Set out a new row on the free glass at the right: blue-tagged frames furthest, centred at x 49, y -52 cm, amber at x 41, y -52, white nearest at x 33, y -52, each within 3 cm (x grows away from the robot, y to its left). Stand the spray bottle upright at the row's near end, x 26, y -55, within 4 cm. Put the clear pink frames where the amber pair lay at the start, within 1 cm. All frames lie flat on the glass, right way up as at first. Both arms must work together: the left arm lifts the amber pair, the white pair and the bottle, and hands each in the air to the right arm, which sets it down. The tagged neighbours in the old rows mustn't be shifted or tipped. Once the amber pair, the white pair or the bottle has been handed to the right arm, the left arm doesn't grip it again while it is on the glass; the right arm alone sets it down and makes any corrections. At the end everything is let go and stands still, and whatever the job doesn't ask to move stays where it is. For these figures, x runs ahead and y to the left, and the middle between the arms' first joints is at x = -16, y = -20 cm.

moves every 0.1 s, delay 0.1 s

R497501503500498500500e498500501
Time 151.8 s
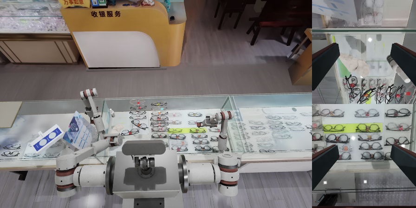C558 R589811392499597525600501500079e612806332 L384807405498600498498502600079e415790356

R489502510501494500500e493500505
R479504520501489499500e487500510
R468505529501483499500e481499516
R457507536502478498500e475498520
R448508541503474497500e470496522
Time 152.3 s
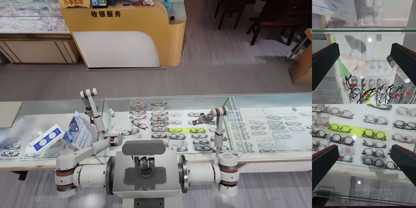C558 R579813401495597525598500521079e606805336 L384807405498600498498502600079e415790356

R441509543503471495500e467494525
R436509544504469493500e464492526
R431508543505468492500e463490526
R429507541506467490500e462488525
R430506538507466488500e462486524
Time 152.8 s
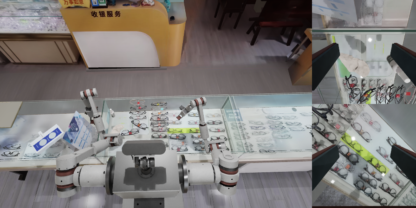C558 R547819423492596528570486570079e589802348 L384807405498600498498502600079e415790356

R433505533507468487500e464485521
R438504529507470487500e466484519
R444502525507472487500e469485516
R453501521507476488500e473486513
R462499517506481489500e478488510
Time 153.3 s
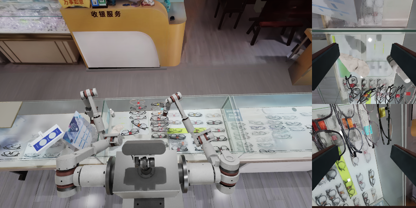C558 R516823439496593536516465592079e572794358 L384807405498600498498502600079e415790356

R472499512505486492500e484490507
R483498507503492496500e491494504
R493498502501497498500e496498502
R497498501
R498498500
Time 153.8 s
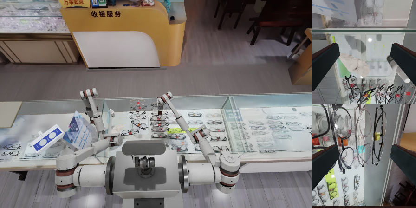C558 R506823443499591541496459591079e566791361 L384807405498600498498502600079e415790356

R499498500
R499498500
R499498500
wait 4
R499502502500500500460
R498505503500499501460
R498505503501498501460
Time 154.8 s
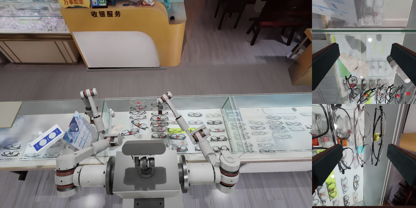C558 R505823444498591542495458591061e565791361 L384807405498600498498502600079e415790356

R499506503501499500474
R499507502500499500490
R498506502
R500506501
R500507500
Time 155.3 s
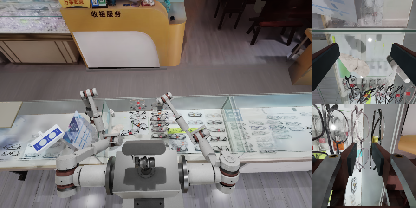C558 R504825445497590543494457590026e566791360 L384807405498600498498502600079e415790356

R500507500
R500506500
R500505500
R500504500
R500504500
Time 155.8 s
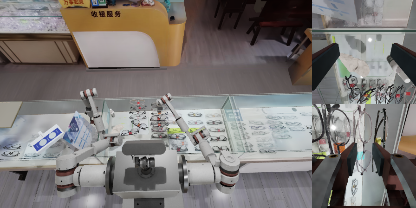C558 R504828445497591542493458590026e566792359 L384807405498600498498502600079e415790356

R501504500
R501504500
R500503500
R500503500
R500503499
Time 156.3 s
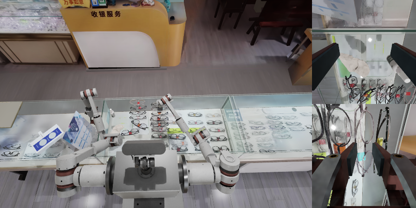C558 R504830445497591542493458590026e566793358 L384807405498600498498502600079e415790356

R500503499
R500503500
R501502500
R500502500
R500503500
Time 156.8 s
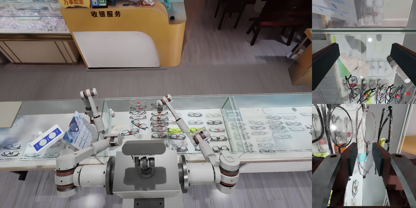C558 R504831445497591542493458590026e566794358 L384807405498600498498502600079e415790356

R500503500
R500502500
R500502500
R500502500
hold
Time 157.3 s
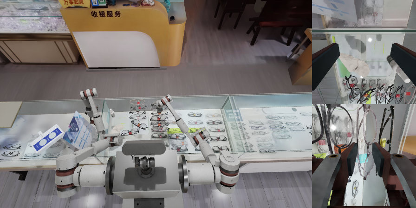C558 R504833445497591542493458590026e566794358 L384807405498600498498502600079e415790356

hold
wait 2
R500500500500499500474
R500500500500499500474
R501500500500500500485
R500500500500500500494
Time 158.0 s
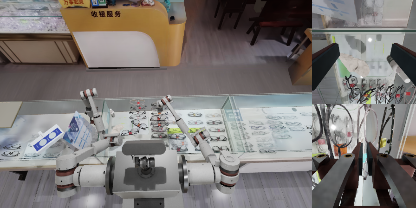C558 R504833445497591542493458590006e567794358 L384807405498600498498502600079e415790356

R500500500500500500494
R500500500500500500494
R500494500
R500488500
R500486501
R500485501
R500485500
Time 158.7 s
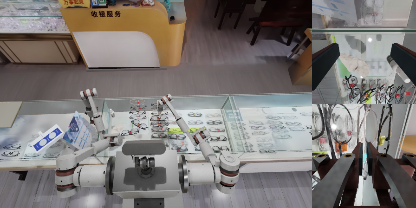C558 R505830445497591542493458591006e566793359 L384807405498600498498502600079e415790356

R499485501
R499485501
R500484501
R500491501
R500497501
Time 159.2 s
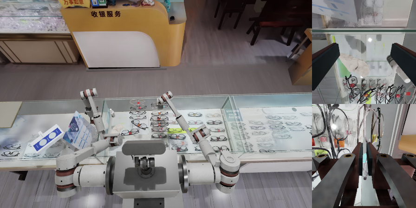C558 R505823445497591542493458591006e566790361 L384807405498600498498502600079e415790356

hold
hold
R503499501e500501499
R515497506500499501495e501506494
R532495511501499503495e504512487
R550498514501501504495e506517481
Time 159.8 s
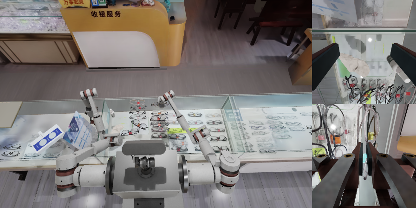C558 R509820447495590542492457590006e566791360 L384807405498600498498502600079e415790356

R570503514501502502495e507519478
R584508509500503501495e508519476
R592514503499505500495e509518477
R589519496499506499495e509516478
R573518491499505498495e508513482
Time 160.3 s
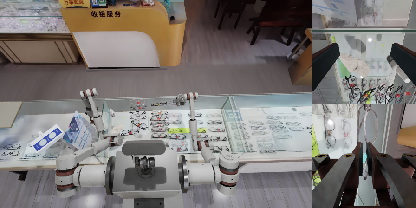C558 R548823453496590543496456590006e570800350 L384807405498600498498502600079e415790356

R546513492498504499495e505507489
R518505496e501502497
R503501499
hold
hold
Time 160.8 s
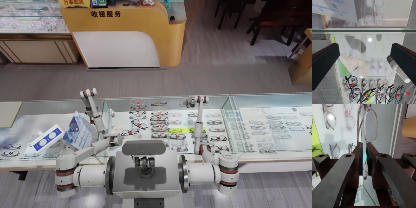C558 R565828451499591542499458591006e572803345 L384807405498600498498502600079e415790356

hold
R501501501
R501504500
R500505500
R500504500
R500503500
R500504499
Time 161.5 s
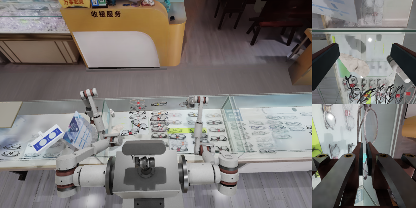C558 R565829451499591543499457590006e572804345 L384807405498600498498502600079e415790356

R500504499
R500503500500500499495
R500502500
R500502500
R500503500
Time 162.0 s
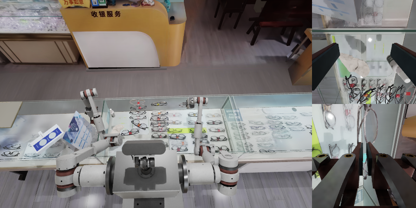C558 R565830451500590543499457590005e572804344 L384807405498600498498502600079e415790356

R500503500
R500503500
R500503500
R500503499
R500503499
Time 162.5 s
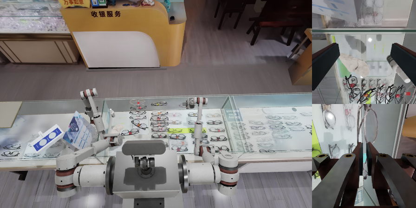C558 R565831451500590543499457590005e572805343 L384807405498600498498502600079e415790356

R501502500
hold
hold
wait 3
R500501500501499500540
R500500500501499500540
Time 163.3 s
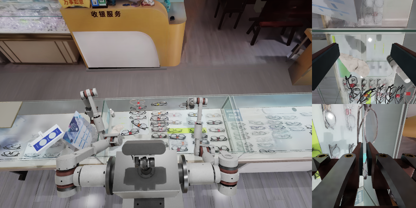C558 R565832451500590543498457590009e572805343 L384807405498600498498502600079e415790356

R500500500500500500540
R500500500500500500540
R499500500500500500532
R500500500500500500521
R500500500500500500507
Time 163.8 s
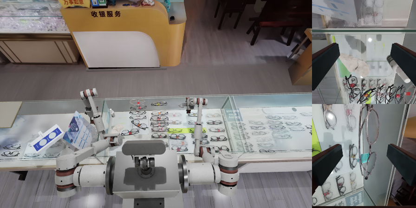C558 R565833451499590543498457590073e572805342 L384807405498600498498502600079e415790356

hold
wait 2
R500494500
R500488500
R500485501
R500485501
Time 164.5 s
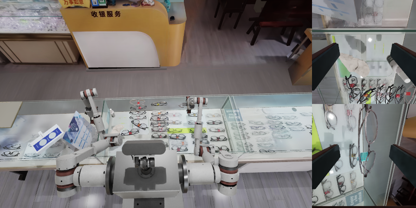C558 R565830450499591542498458591077e572804343 L384807405498600498498502600079e415790356

R500485501
R500490501
R500490501
R500487500
R500485500
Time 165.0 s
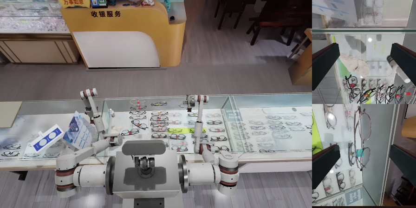C558 R565824450500591542498458591077e572802347 L384807405498600498498502600079e415790356

R500485500
R500485501
R500490501
R500496501
hold
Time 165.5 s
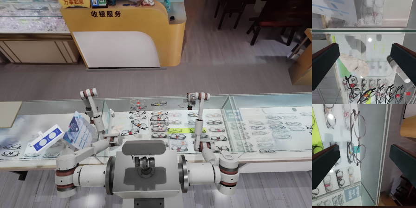C558 R565818451500591542498458591077e572800350 L384807405498600498498502600079e415790356

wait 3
L500500501500501500500e500500500
L502499503501504500500e499500500
L504499506501508501500e499500501
L505499509501512501500e498500501
L507497512502516501500e497500502
L509497515503520501500e497500502
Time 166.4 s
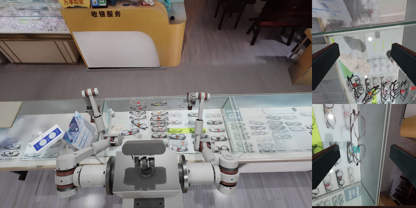C558 R565818451500591542498458591077e572800350 L387806408498600501513500599079e415790356

L511497517503523502500e496500502
L514497518503525503500e496500502
L516497519503528503500e495499502
L519497519503531503500e495499503
L522497519502533503500e494499503
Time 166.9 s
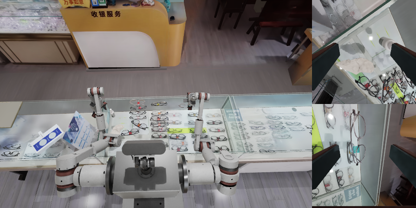C558 R565818451500591542498458591077e572800350 L394804418496600508557496582079e413789357

L524498518502535504500e494499503
L526499518502537505500e494499503
L529500516502538505500e494499503
L531502513501539505500e494499503
L533503511501540505500e494499503
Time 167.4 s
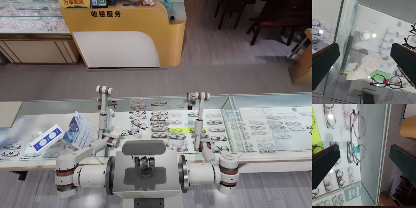C558 R565818451500591542498458591077e572800350 L408804427496599515597500526079e410789358

L534505509500540505500e494499503
L534507506500540506500e494499503
L535508503500540506500e494499503
L535510499499540505500e494499503
L534512496498540505500e494499503
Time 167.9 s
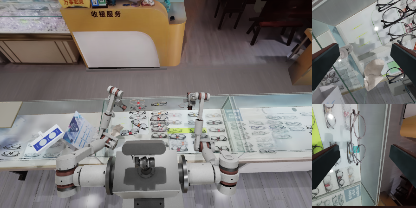C558 R565818451500591542498458591077e572800350 L427807431499599517587510451079e407788360

L533514493498538505500e494499503
L532515491498537505500e494499502
L529516489498536505500e495499502
L527516487497535504500e495499502
L525517485496533504500e495499502
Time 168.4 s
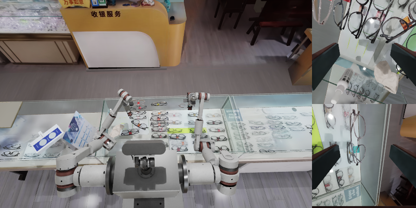C558 R565818451500591542498458591077e572800350 L445815427501599513532512406079e404788361

L522517484497531503500e496499502
L520517483497529503500e496500501
L517517483496527503500e496499501
L515515484497524502500e497499501
L512514485497521501500e496500501
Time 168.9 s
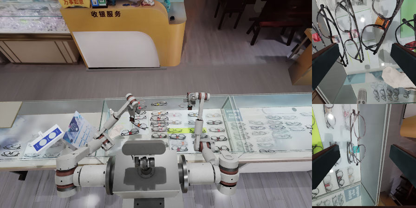C558 R565818451500591542498458591077e572800350 L456823418501600506477506403079e402787362

L510513486497518501500e497499501
L507510489497515502500e498499501
L505508491498512501500e499499501
L504506493499508500500e499500500
L502504496499505500500e499500500
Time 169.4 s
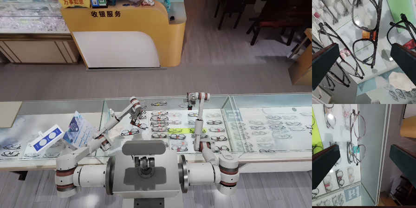C558 R565818451500591542498458591077e572800350 L460829412500600501450501413079e401787362

L501502499e500500500
hold
hold
hold
hold
L501501500500499501487
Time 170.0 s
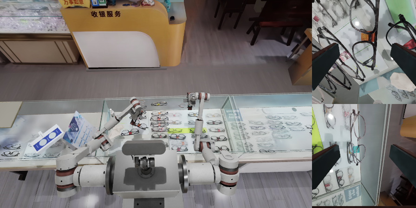C558 R565818451500591542498458591077e572800350 L461829411500600500447501415079e400787362

L502502500500499501487
L502505500500499500490
L501508499
L500509499
L500508499
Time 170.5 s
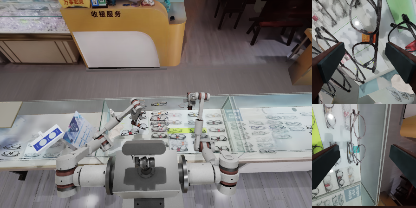C558 R565818451500591542498458591077e572800350 L461832412500600501448500415065e401788361

L501507500
L501506500
L500505500
L500505500
L500505499
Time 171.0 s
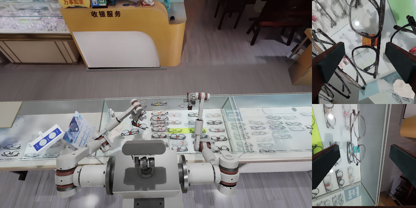C558 R565818451500591542498458591077e572800350 L462835412500600501448501414065e401789360

L500505499
L500504500
L500504500
L500504500
L499504499
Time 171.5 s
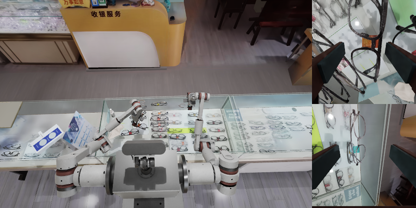C558 R565818451500591542498458591077e572800350 L462837412500600501448501414065e400790360

L500503500
L500503500
L500502500
L500502499
L500503500
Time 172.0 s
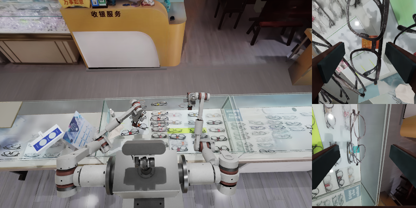C558 R565818451500591542498458591077e572800350 L462838411500600501448500414065e400790359

L500503500
L500503500
L500503500
L500502500
L500502500
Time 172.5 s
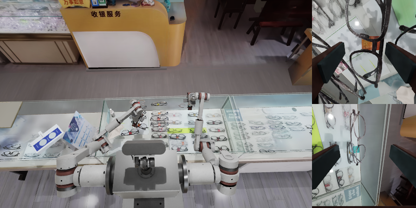C558 R565818451500591542498458591077e572800350 L462839412500600501448501414065e400790359

hold
hold
hold
hold
L500500499500500500460
L500500499500500500460
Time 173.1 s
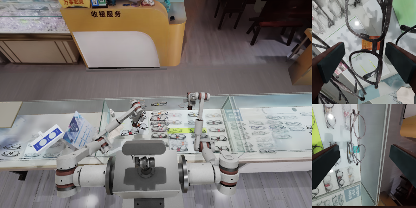C558 R565818451500591542498458591077e572800350 L462840412500600501448501414061e400790359

L500500500500500500460
L498502500500500501460
L499499500500500501460
L500500499500500500460
L500494500
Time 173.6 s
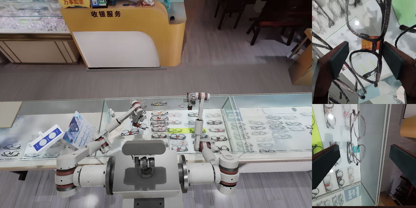C558 R565818451500591542498458591077e572800350 L462839412500600501448501415054e400790359

L500488500
L500486500
L500485501
L500485501
L501485501
